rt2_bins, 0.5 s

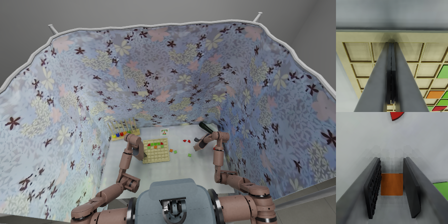R 517 -251 21, 27 25 -93, 67 -74 0, 23. L 475 191 21, 1 -21 -98, 100 0 1, 0. Camera -78 10 1220, 64 -4 -77, -9 -100 -3

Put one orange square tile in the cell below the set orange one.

0 128 192 139 137 115 165 219 128 128 128 128 128 128 255
